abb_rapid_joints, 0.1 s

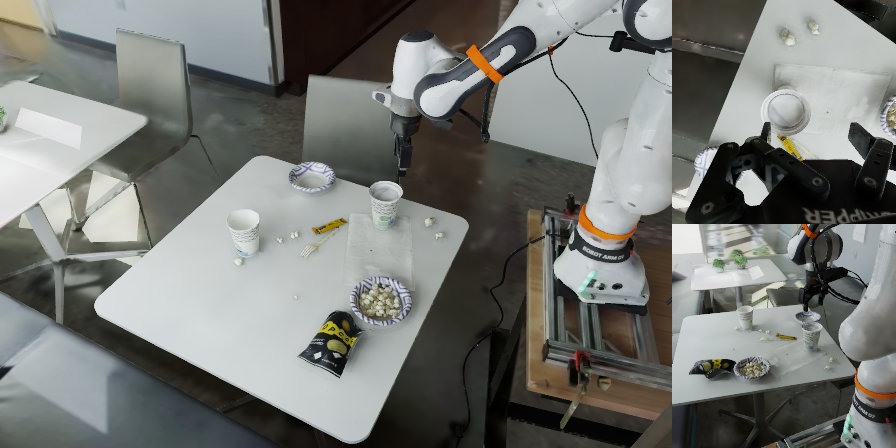R joints 6 0 -14 -136 -1 137 -27, 496 -71 228, 1 -2 -100, -32 95 -2, 88. Camera 315 995 997, 24 -70 -67, -95 -31 0
MoveAbsJ [5.6,-0.3,-13.7,-136.4,-0.9,137.4,-26.9], vmax, fine, tool0;
g_MoveTo 87.5;

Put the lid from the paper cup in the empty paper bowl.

MoveAbsJ [6.1,6.9,-12.7,-132.7,2.7,139.9,-28.7], vmax, fine, tool0;
